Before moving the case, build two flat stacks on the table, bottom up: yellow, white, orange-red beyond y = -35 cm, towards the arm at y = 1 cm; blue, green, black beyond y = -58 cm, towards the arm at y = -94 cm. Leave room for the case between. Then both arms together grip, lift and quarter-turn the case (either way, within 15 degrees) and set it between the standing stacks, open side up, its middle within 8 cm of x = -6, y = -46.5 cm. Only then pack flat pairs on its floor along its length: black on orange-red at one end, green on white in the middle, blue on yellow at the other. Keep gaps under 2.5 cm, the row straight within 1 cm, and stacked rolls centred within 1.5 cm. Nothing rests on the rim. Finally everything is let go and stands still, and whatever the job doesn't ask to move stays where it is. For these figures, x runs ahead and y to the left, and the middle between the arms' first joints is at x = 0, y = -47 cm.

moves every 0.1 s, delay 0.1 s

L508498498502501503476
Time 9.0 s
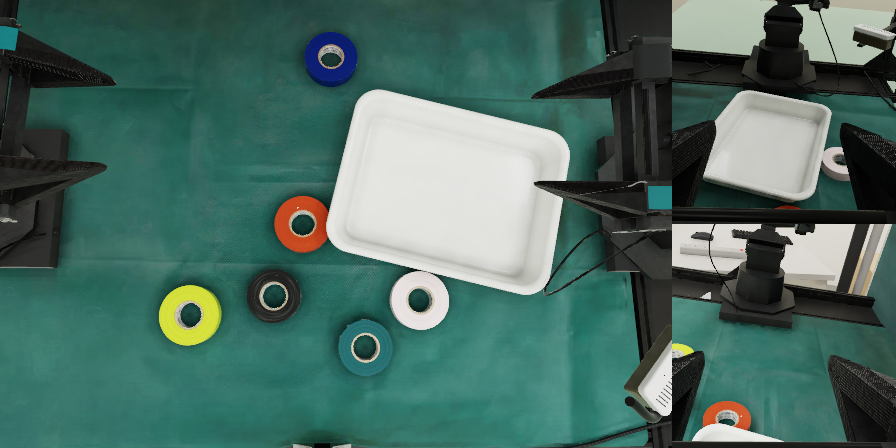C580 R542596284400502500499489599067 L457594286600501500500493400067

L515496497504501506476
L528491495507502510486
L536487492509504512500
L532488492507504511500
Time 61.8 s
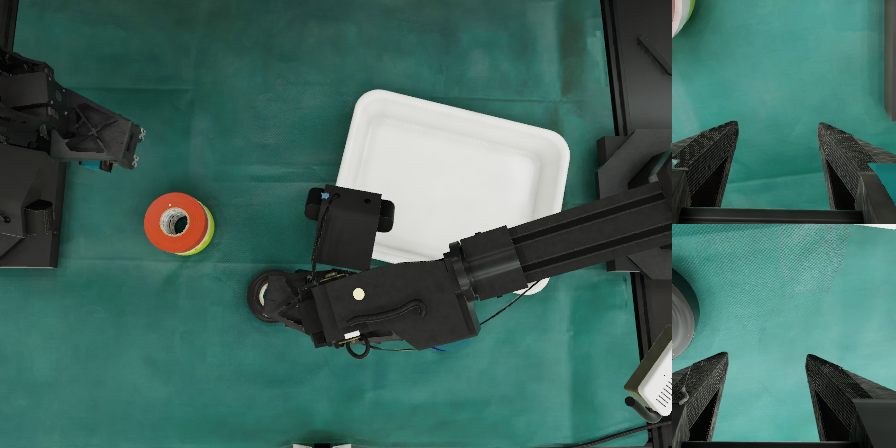C580 R499656251502600501598498482041 L431648296500600501402500520042

R454495510
R457494510
R467493508
R473494506
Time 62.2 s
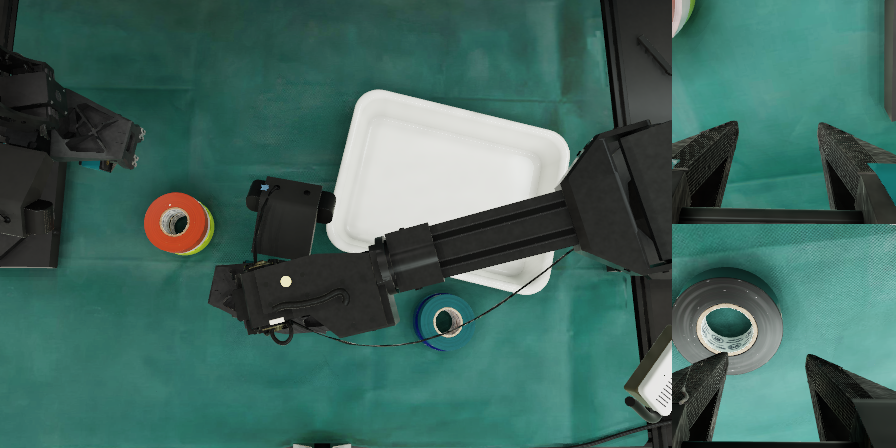C580 R487658253503600501598497482041 L431648296500600501402500520042

R476495505
R477495506
R480494505499501503500
R483492506499501503500
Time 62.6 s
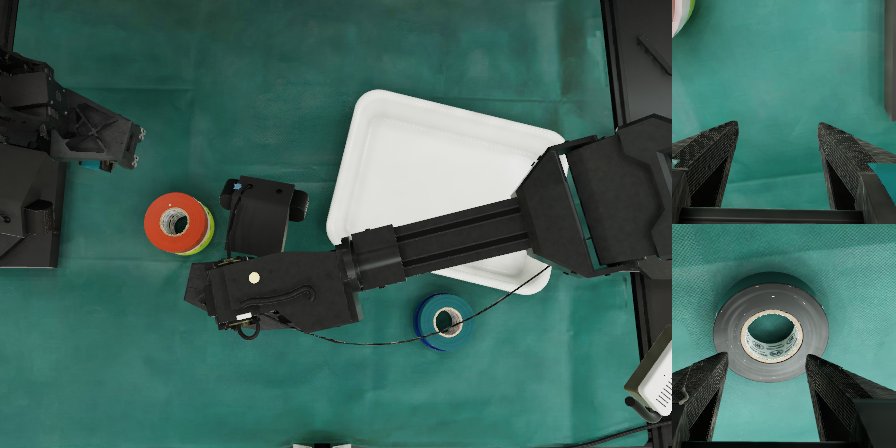C580 R481661254503600501598497482041 L431648296500600501402500520042

R486491505499501503500
R490492504499500503500
R492494503499500503500
R493495503499500503500
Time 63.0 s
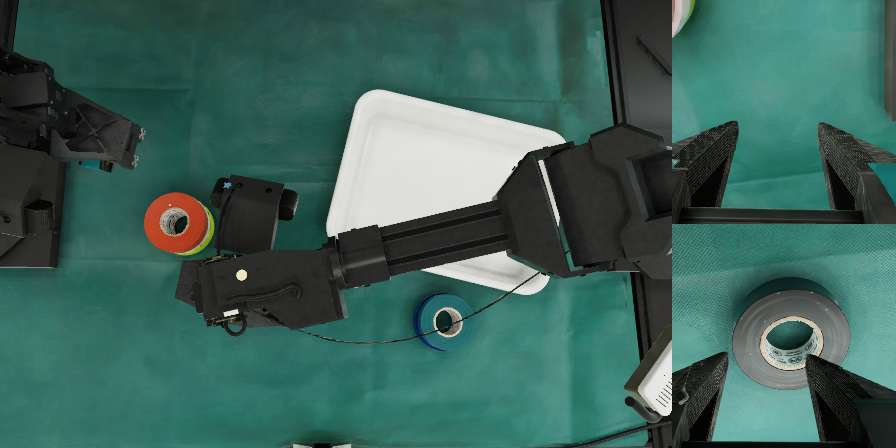C580 R479662255504600501598497482041 L431648296500600501402500520042

R493496504499500503500
R493494503499500503500
R493492503499500503500
R494490503
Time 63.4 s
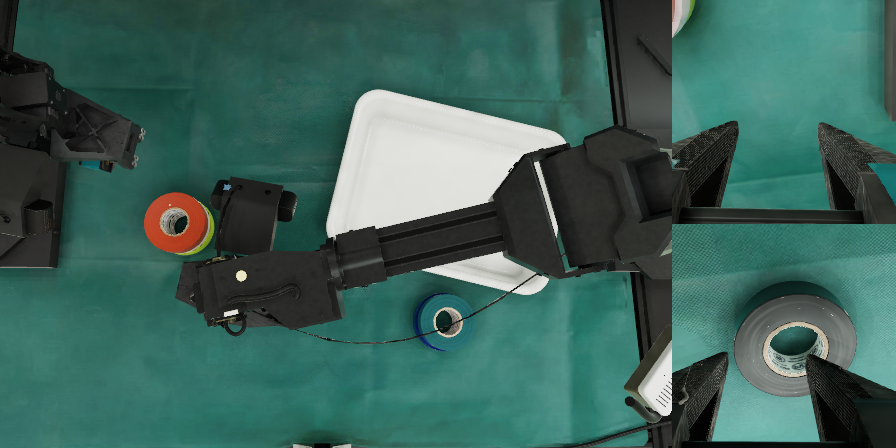C580 R479664254504600501598497482041 L431648296500600501402500520042

R494489504499501503500
R494488503499500503500
R493488504499501503500
R494489503500501503500
R496490501
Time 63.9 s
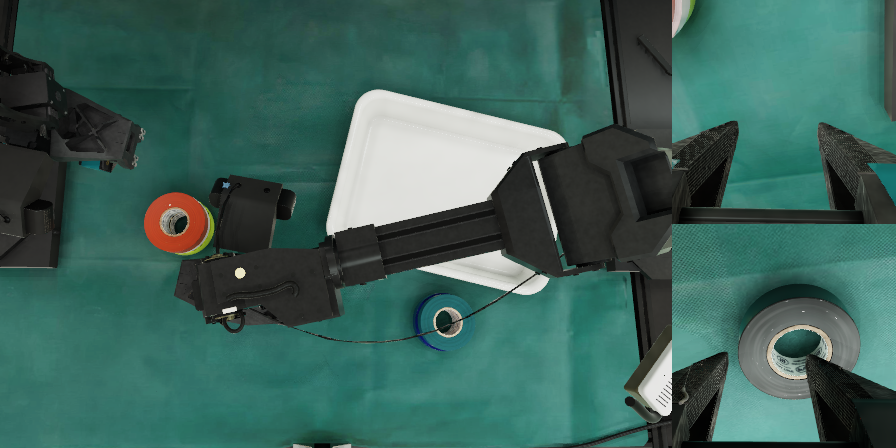C580 R478663255502600501598498481041 L431648296500600501402500520042

R498493501
R498493500
R499493500
R499494500
R499495499
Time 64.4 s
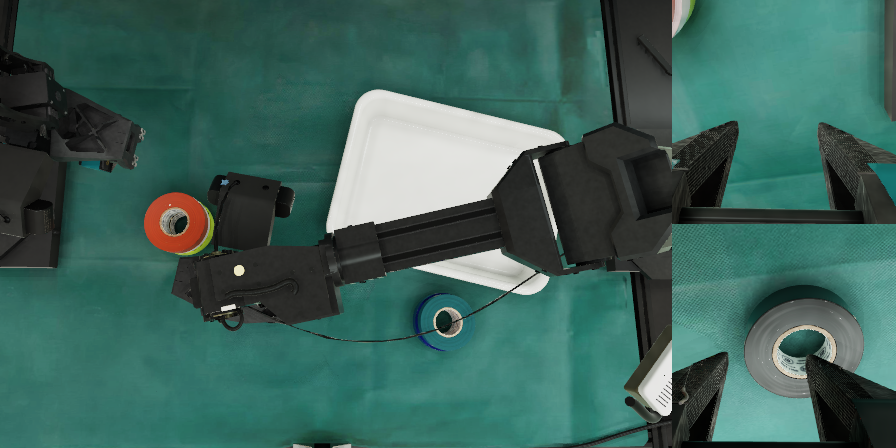C580 R478662256501600501598499481041 L431648296500600501402500520042

R500497499
hold
hold
hold
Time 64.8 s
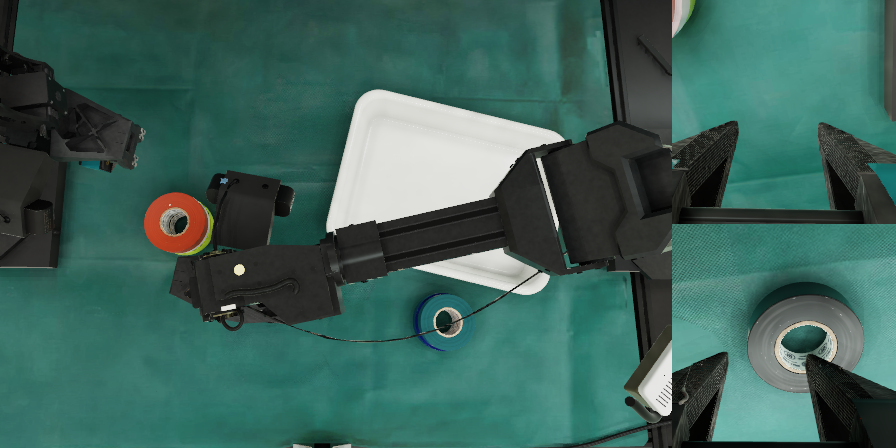C580 R477662256501600501598499481041 L431648296500600501402500520042

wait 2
R500512499499499500500
R498524499
R500522499
R503520499
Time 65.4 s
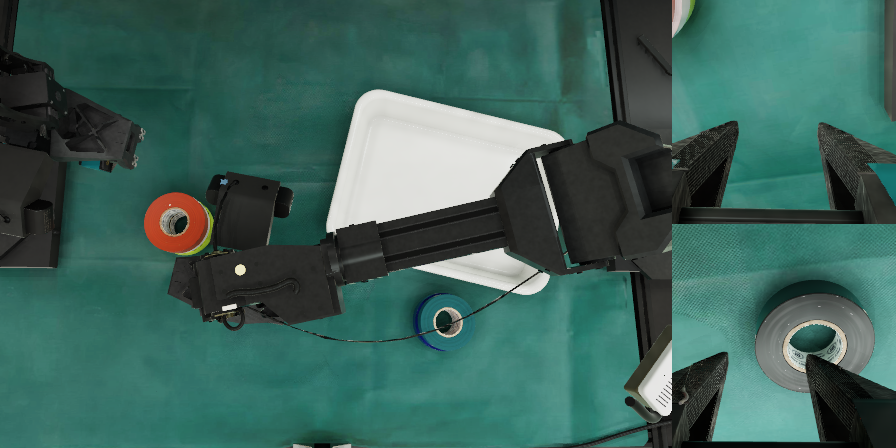C580 R476663255497600500598503481041 L431648296500600501402500520042

R505518500500499497500
R506518501500499497500
R506517500500499497500
R505513500500499497500
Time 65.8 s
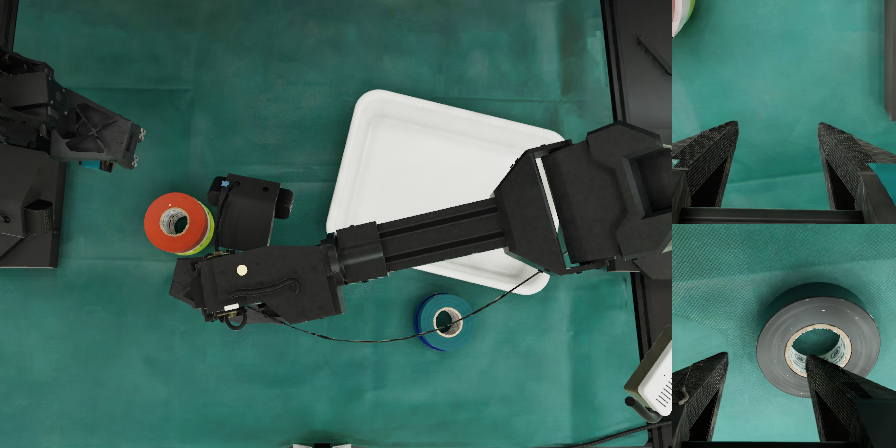C580 R476665255498600499598502482041 L431648296500600501402500520042

R502509501
R502506500
R500502500500500500468
R500499501500500500468
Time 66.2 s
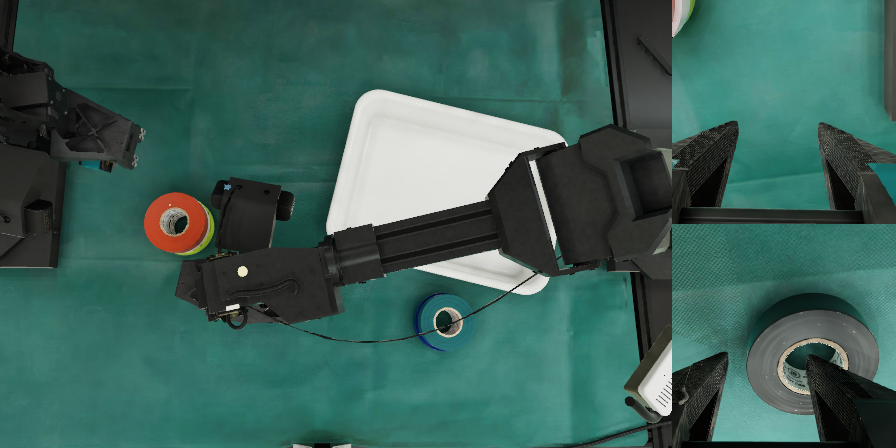C580 R477667255500600499598500482029 L431648296500600501402500520042

R500499501500500500481
R500500501500500500488
R500500501500500500488
R500499501500500500488
R495480500500500503490
R491460499499500505490
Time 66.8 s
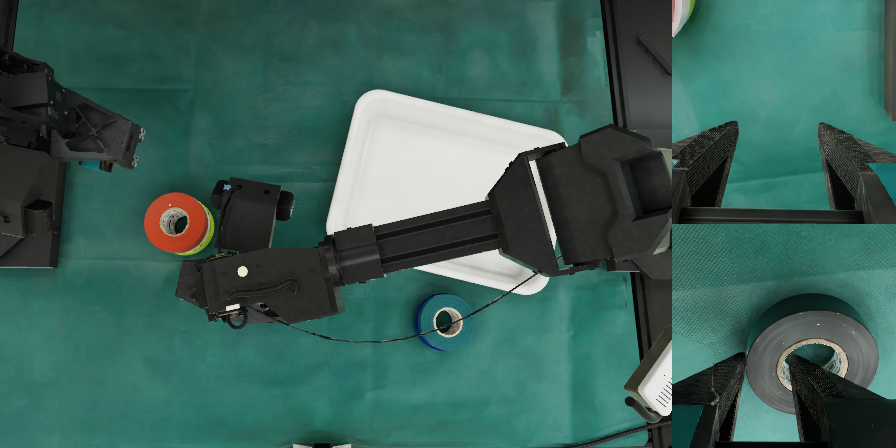C580 R477667255500600500598500483022 L431648296500600501402500520042

R496446498499500506490
R502435497499500506490
R516444495499500505490
R530460494
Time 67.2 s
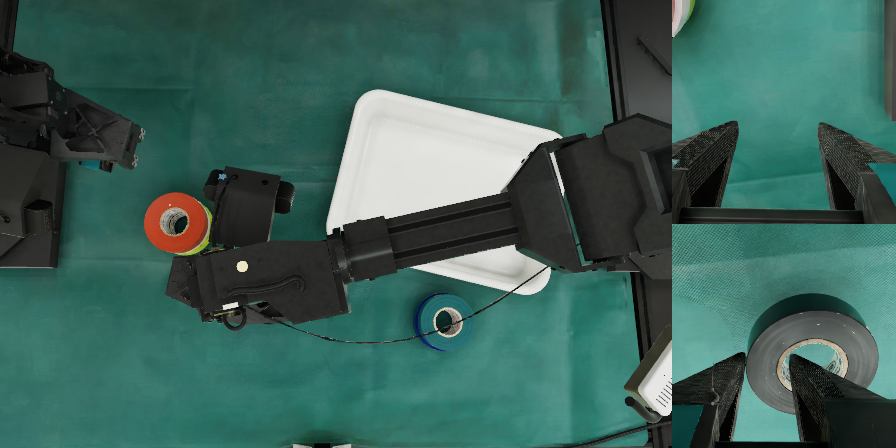C580 R479653255498600499598502483022 L431648296500600501402500520042

R536471491
R525479491
R526486490500500501490
R532493491
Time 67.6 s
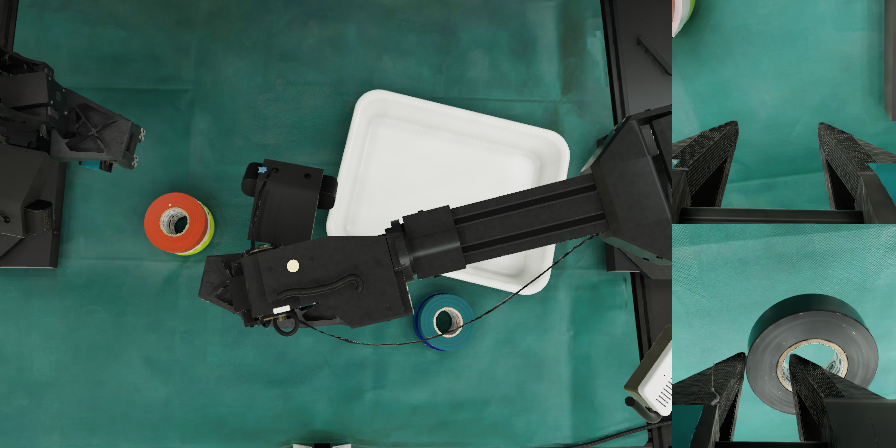C580 R490648254499600499598501482022 L431648296500600501402500520042

R539494491
R530493492500499501490
R530495491
R534499492500500500490
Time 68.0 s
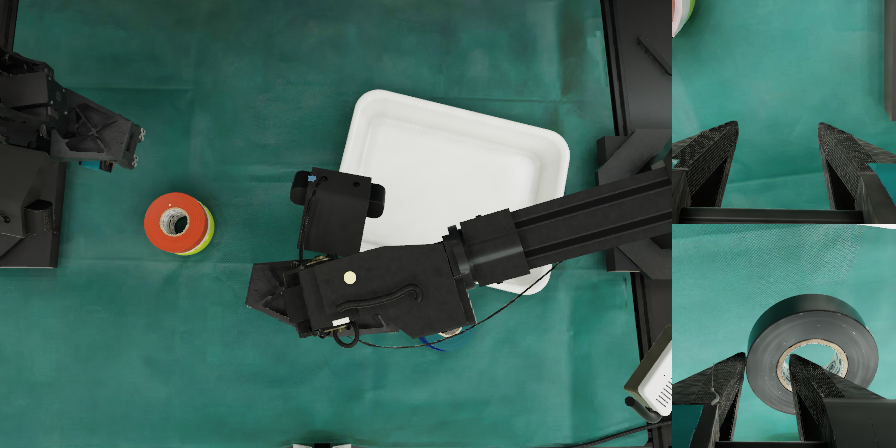C580 R502649252500600500598500483022 L431648296500600501402500520042

R539500492
R531499492
R532498491
R535499492
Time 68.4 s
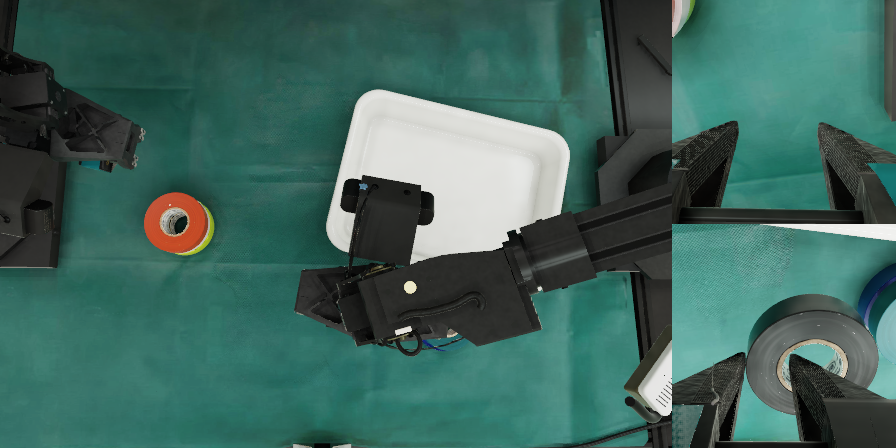C580 R514650251501600500598499482022 L431648296500600501402500520042

R538500491
R528499492500499500490
R524501493
R522503495
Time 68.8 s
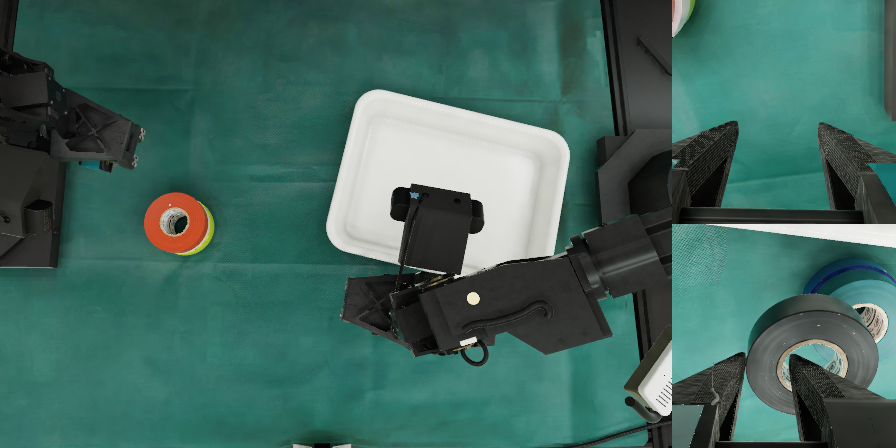C580 R524650249501600500598499482022 L431648296500600501402500520042

R521503494
R517503494
R514502495
R510502496
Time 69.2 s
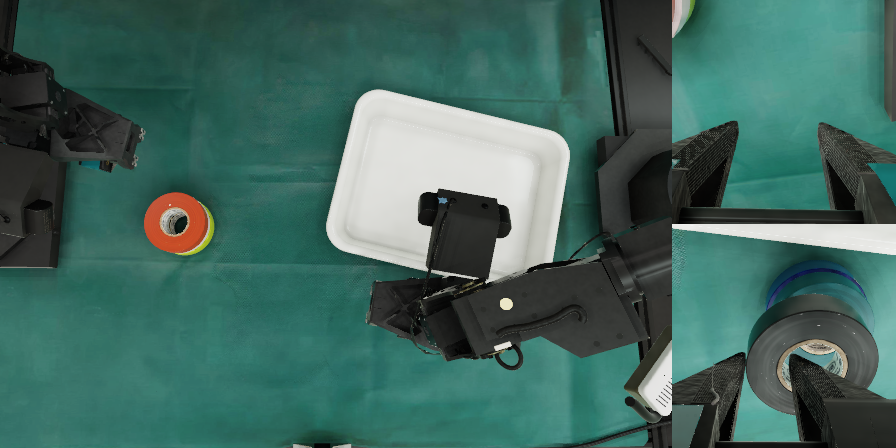C580 R531651248501600500598499482022 L431648296500600501402500520042

R507504497
R505506497
R503508497
R503508497
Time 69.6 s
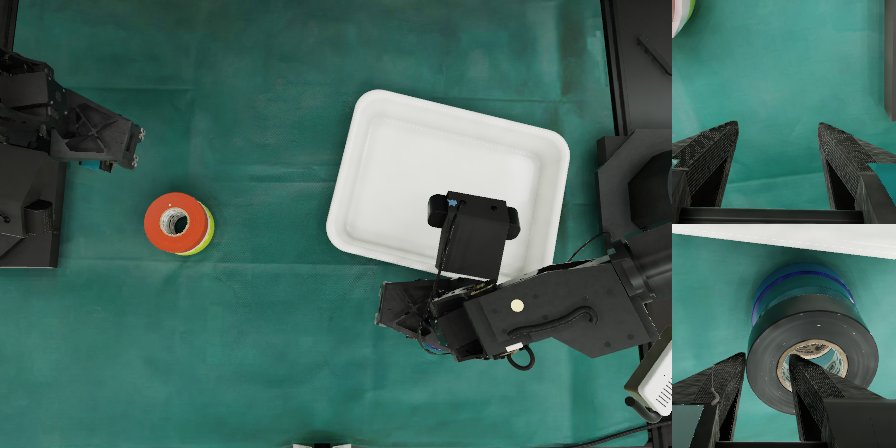C580 R532652248500600500598500482022 L431648296500600501402500520042

R503509497
R503507498
R503506498
R503506498
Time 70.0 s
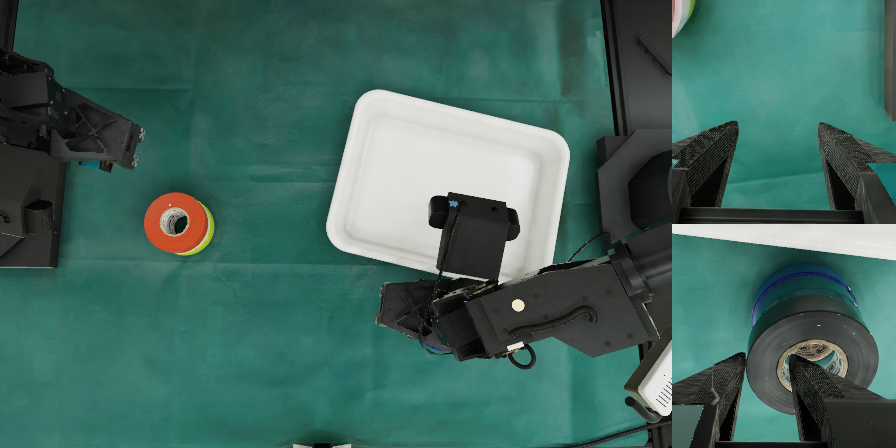C580 R532653248499600499598501482022 L431648296500600501402500520042

R502505498
R502505498
R502505498
R502504499
R501502500
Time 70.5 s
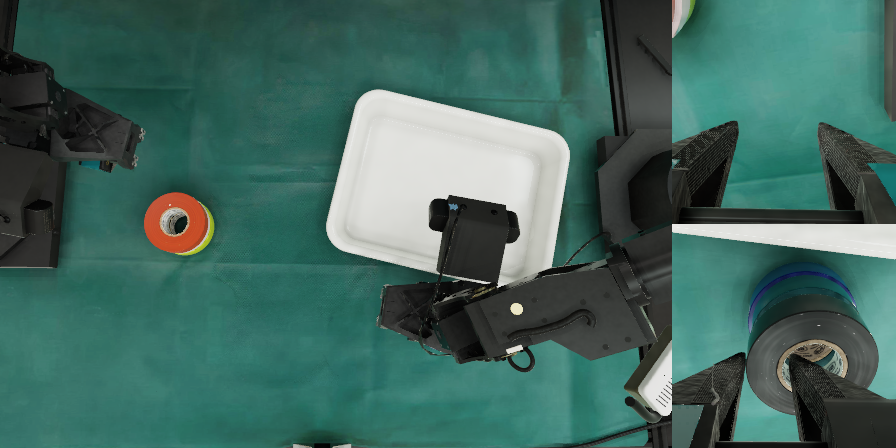C580 R533654247500600500598500483022 L431648296500600501402500520042

hold
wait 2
R500507499 L501498500
R500514498 L502496501
R501511499 L507493501
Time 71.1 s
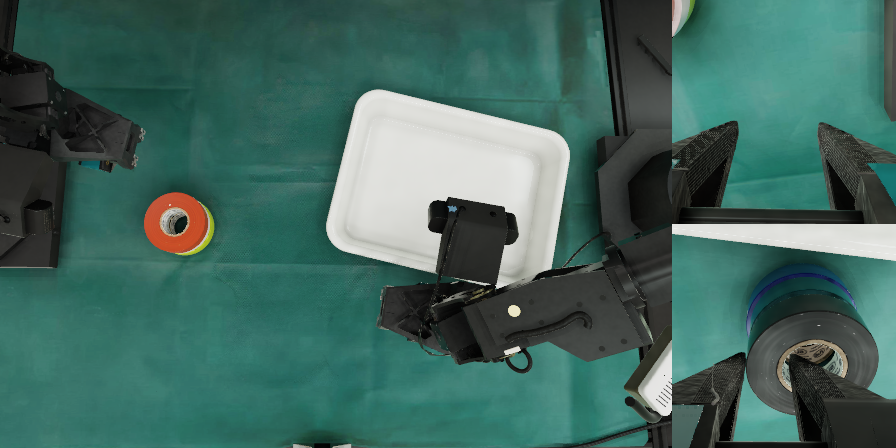C580 R533657247500600500598500482022 L431648296499600501402499520042

R500505499 L511491502
L519490503
L523490503500501498500
L529491504
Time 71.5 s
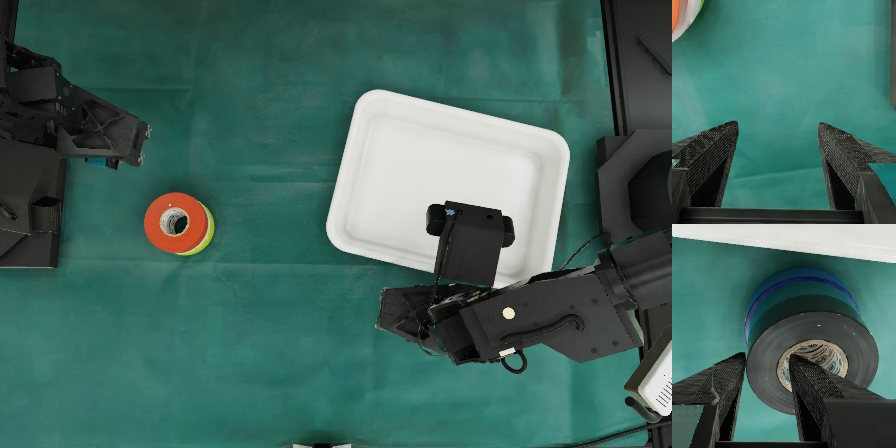C580 R533658247500600500598500483022 L435646296499600501402499520042

L533492504
R501501500500501500514 L538493505
R500502500500501500514 L541493505
R501501500500500500510 L544494505
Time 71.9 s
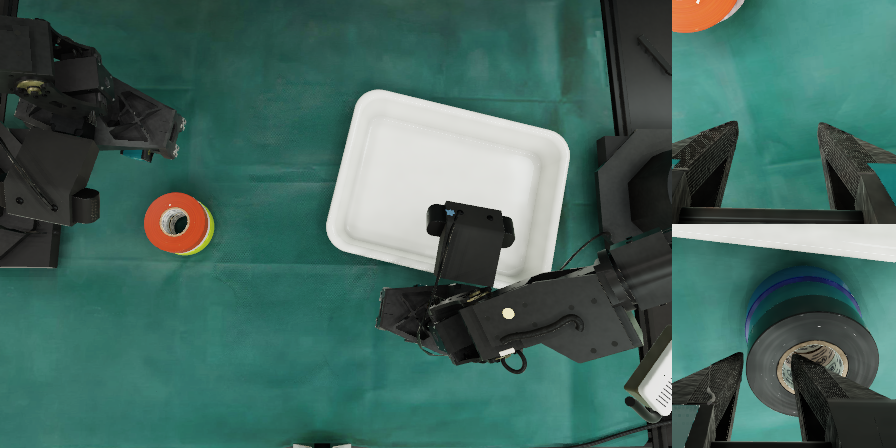C580 R533658246500600500598500482034 L446645298499600501402499520042

L546494505
L534495503
R498486499499500502500 L536494503
R495475498499500503500 L540495504500502498500
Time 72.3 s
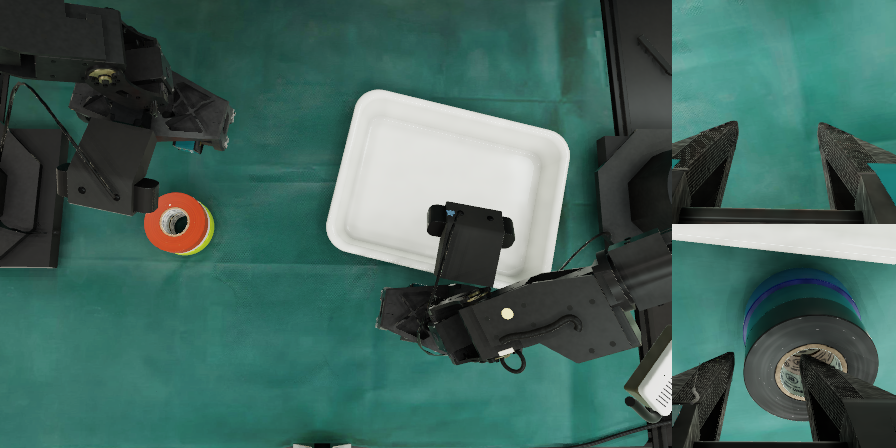C580 R533658247501600500598499482035 L458645300499600501402499520042

R493469497498500504500 L540494504
R502468502498500504511 L540494504
R513470509498501504511 L543493503
R522473514499501503506 L545493503
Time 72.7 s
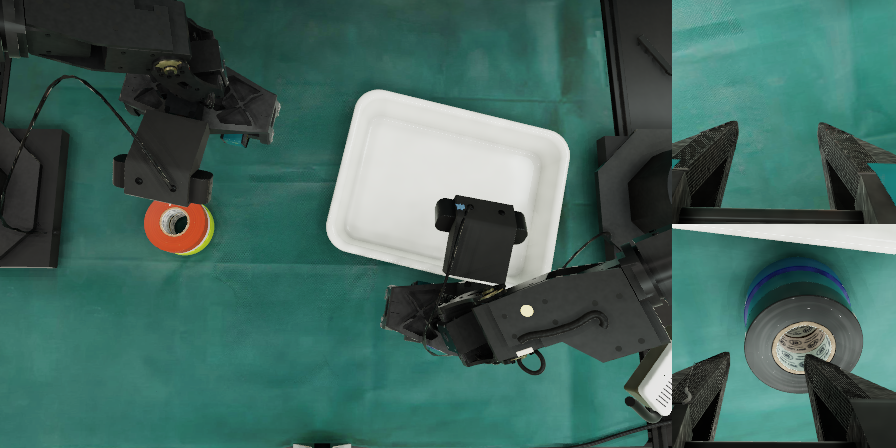C580 R535650247498600499598502482045 L471646303498600501402498521042

R529483518500502501500 L544493502
R532492521 L542493503500502497500
R534498523500502499500 L541492502500501497500
R522498517 L529491500500501497500
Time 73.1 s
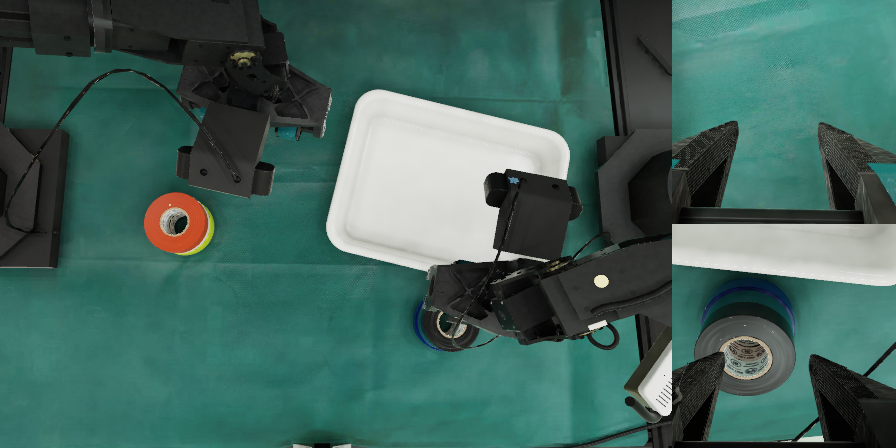C580 R546646253499600500598501481045 L484646305498600501402498521042

R521499517 L529491500500501497500
R527502519500502500500 L534491501500501497500
R527502519 L534491501500501497500
R529502519500502500500 L535493500500502497500
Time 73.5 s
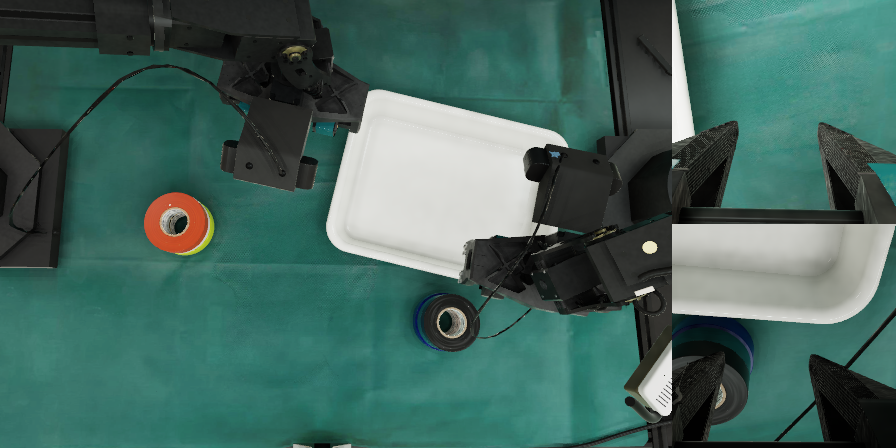C580 R556647259499600500598501479045 L493647306497600500402497521042

R531504521500502499500 L537495501500502497500
R522503516 L528493500500501496500
R519504514 L525495498500501496500
R519505513500502500500 L525496498500502496500
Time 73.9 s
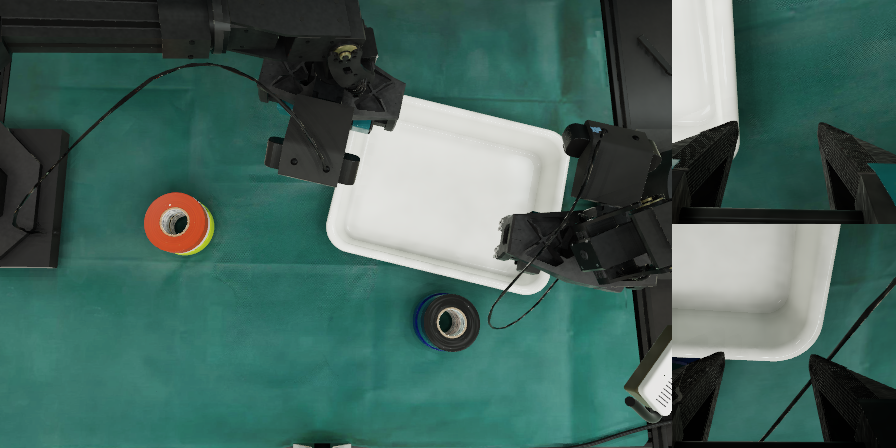C580 R564648265500600500598500478045 L502650308497600500402497522042

R517504511 L522495498500502497500
R513506510 L518495498500501496500
R511508509 L514496497500501496500
R510508508 L513496496500501496500
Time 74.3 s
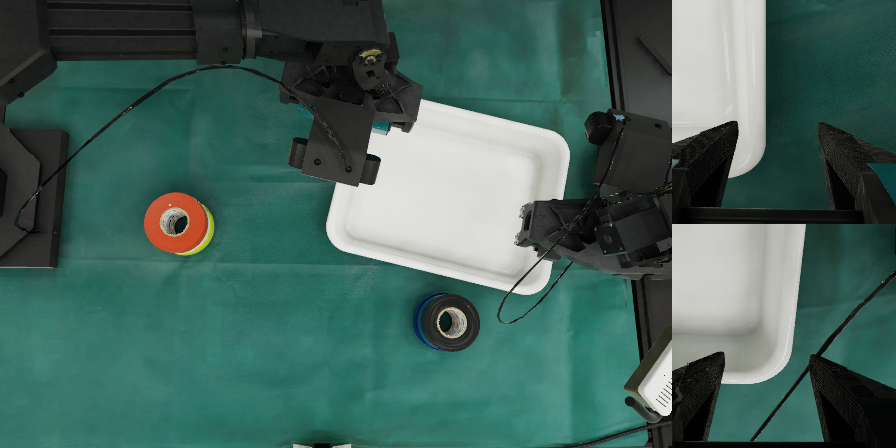C580 R570649268499600500597501477045 L506653308497600500402497522042

R507506506 L512493496500501496500
R504506504 L510492496500501496500
R501508502 L509491496500501496500
R501510503 L508493496500501496500
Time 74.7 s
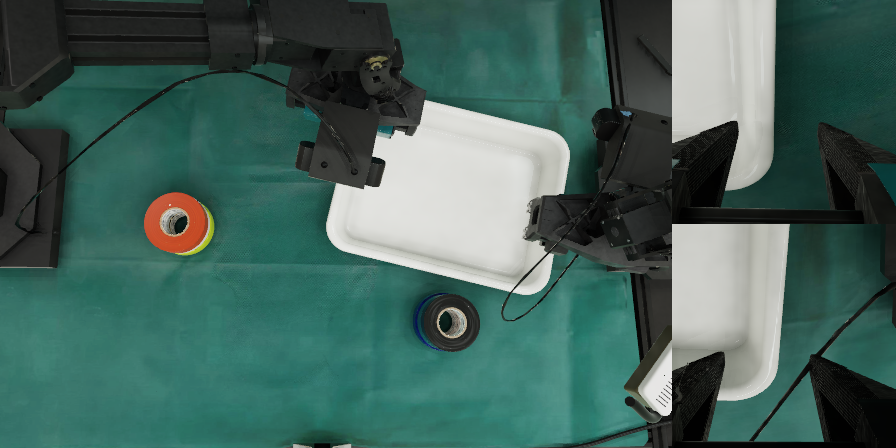C580 R572651269499600500597501477045 L507656309497600500402497522042

R501509502 L508492496500501496500
R501508502 L507491496500501496500
R501509502 L507491496500501496500
R501507502 L506491496500501496500
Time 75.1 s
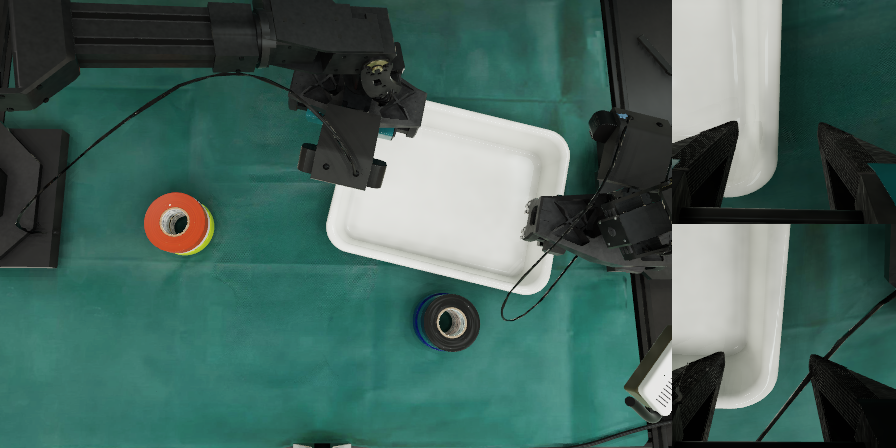C580 R572653269498600499597502477045 L508658309498600500402498522042

R500505502 L505490496500501497500
R500503502 L504490496
R500503502 L503489496
R500502502 L504488496500501497500
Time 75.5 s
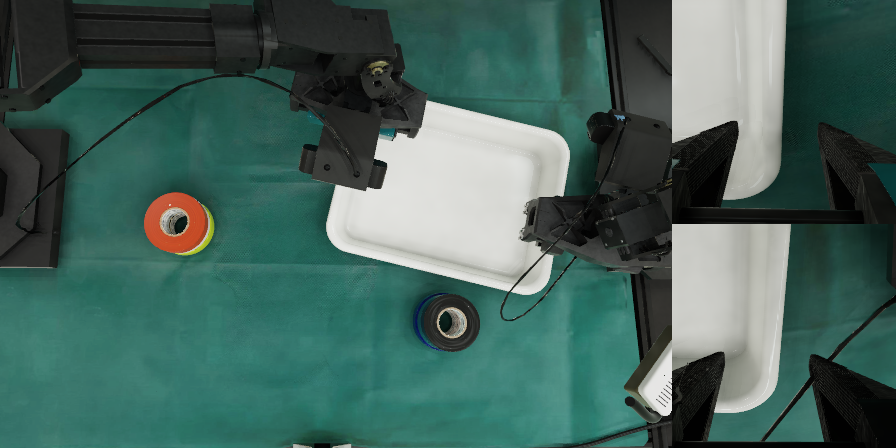C580 R572654269498600499597502477045 L508658309498600500402498522042

R500502502 L505487496500501497500
R500502502 L504488496501501497500
L504488497501501497500
L503489499
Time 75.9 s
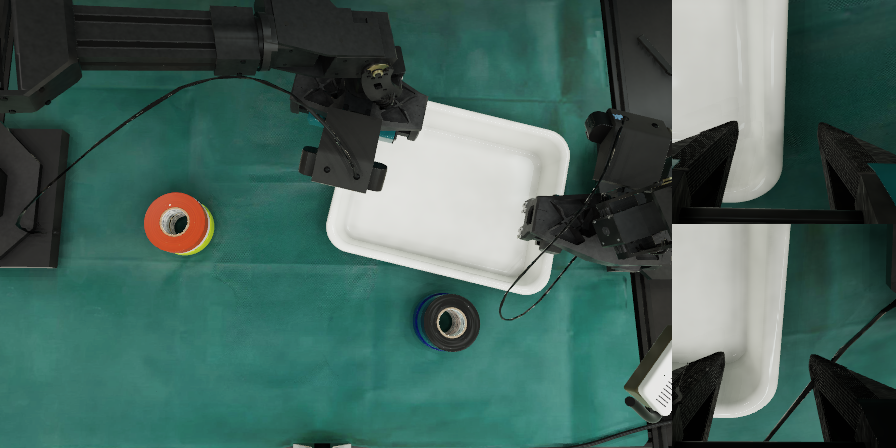C580 R572654270499600500597501477045 L509657307499600500403499523042

L502493501
L501496501
hold
hold
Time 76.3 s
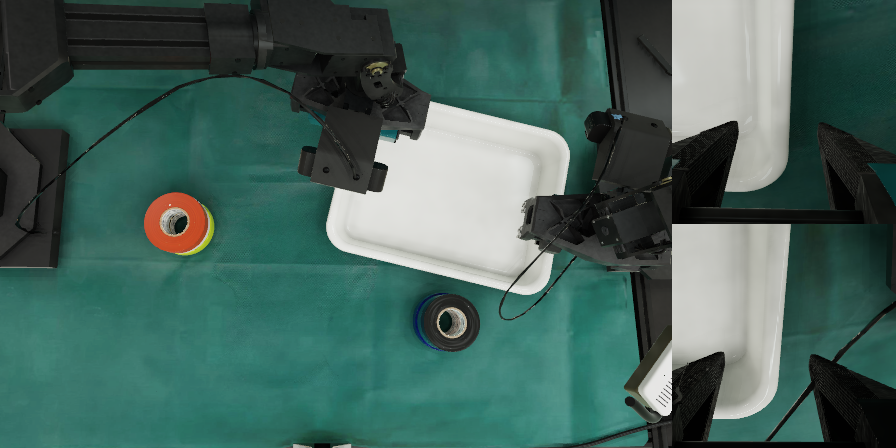C580 R572654270499600500597501477045 L509655307500600500403500523042

hold
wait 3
R500515499500501500500 L500505501
R500530498 L500509501
R500530498 L499510501
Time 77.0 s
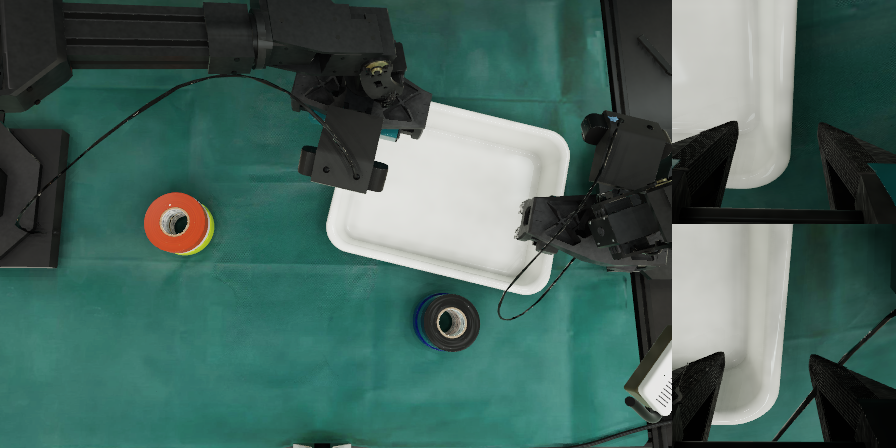C580 R572659270499600500597501476045 L510655308501600500403501523042

R502517499 L498523500
R502507499 L498536500
R502502499 L497532500
R502501499 L496524500499500503500
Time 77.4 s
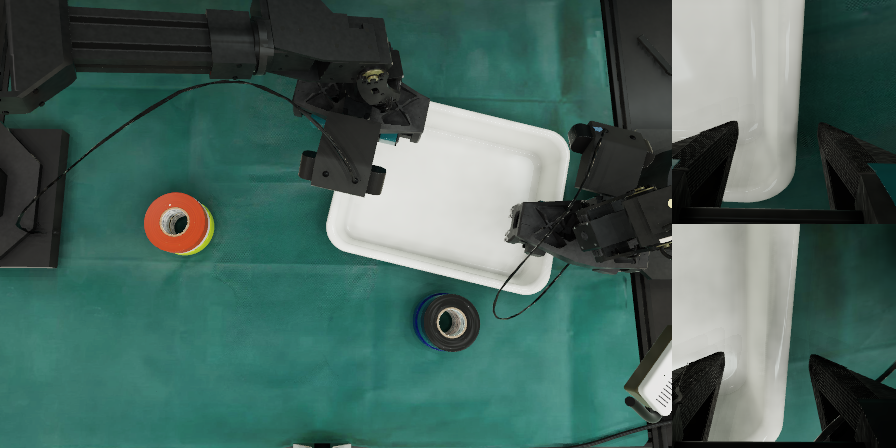C580 R572663269499600500597501475045 L510661308503600501403503523042

L496515500499500503500
R502501499 L496513500499500503500
L496513501499500503500
L496512500499500503500
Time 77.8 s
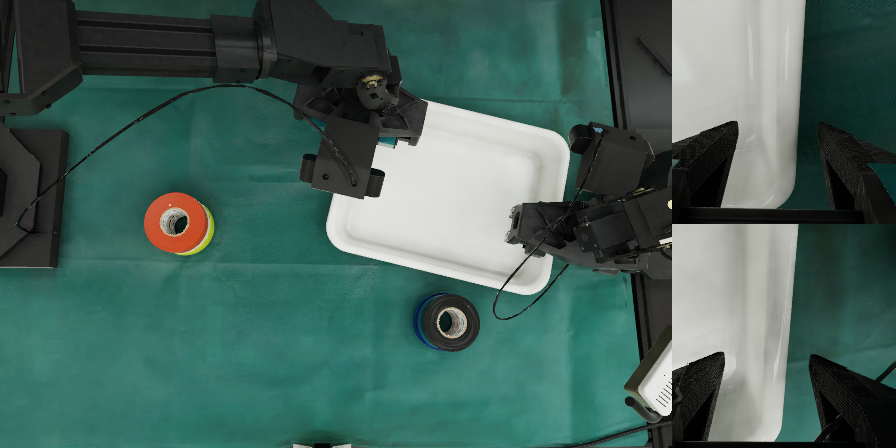C580 R572663269499600500597501476045 L510662307502600500403502523042

R501500500500500499460 L497509500499500502460
R501500500500500499460 L499506501500500501460
R500500500500500500468 L500502501500499501472
R500500500500500500484 L498502502500499502486
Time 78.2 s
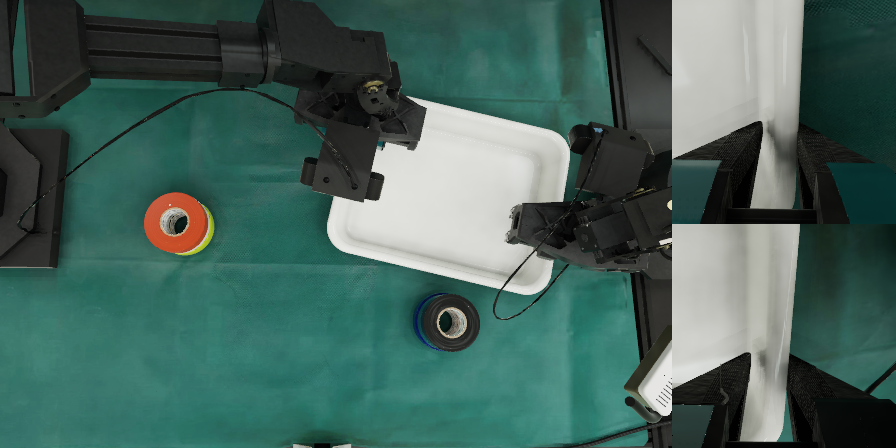C580 R572663270499600500597501476016 L510664307502600500403502523015

R500500500500500500484 L498502502500500501486
R501500500499500499484 L498502502500500501486
R499492499499500500490 L501488502501500499490
R498485499 L505472503501500497490
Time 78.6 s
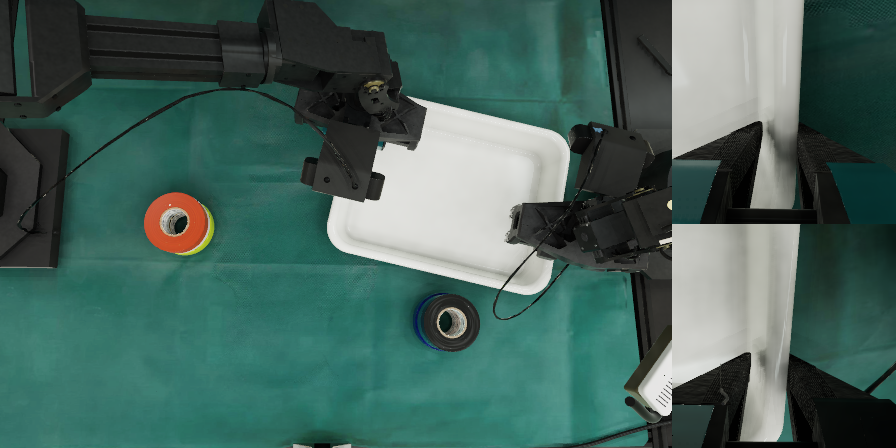C580 R572663270500600500597500476016 L510664307501600499403502523016

R497480498499501501490 L508460503501500495490
R498467501500499502490 L506447501501498495490
R500455503500497501490 L504438499501496495490
R500459510500490501490 L496441489501489495490
